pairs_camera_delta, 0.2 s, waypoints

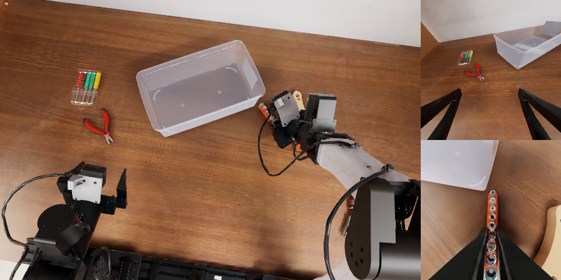R 186 -51 780, -33 -26 91, 84 -51 16, 17. L -250 71 630, 7 -73 68, 98 19 11, 94. Camera 750, 0 -28 -96

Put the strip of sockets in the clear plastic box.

R: position x=+0 y=+0 z=+0 grip=-7 | L: position x=+0 y=+0 z=+0
